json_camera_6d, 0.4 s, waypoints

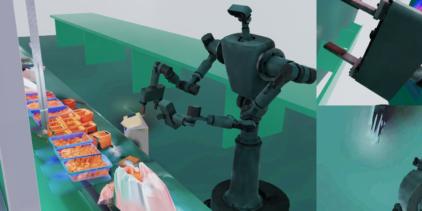R -51 22 2113, -16 86 48, 74 -22 64, 86. L 0 20 1964, -55 -25 80, -34 -80 -49, 86. Base. Camera 868, 0 -94 -34
{"right": {"position": [-0.051, 0.022, 2.113], "rotation": [-0.653, -0.461, 0.600, 0.740, -0.220, 0.636], "gripper": 0.086}, "left": {"position": [0.000, 0.020, 1.964], "rotation": [-0.760, 0.541, -0.362, -0.341, -0.805, -0.486], "gripper": 0.086}, "base": [0.000, 0.000, 0.000]}

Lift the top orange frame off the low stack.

{"right": {"position": [-0.051, 0.022, 2.113], "rotation": [-0.653, -0.462, 0.600, 0.740, -0.220, 0.636], "gripper": 0.086}, "left": {"position": [0.000, 0.020, 1.964], "rotation": [-0.760, 0.540, -0.362, -0.340, -0.805, -0.486], "gripper": 0.086}, "base": [0.019, -0.004, 0.008]}
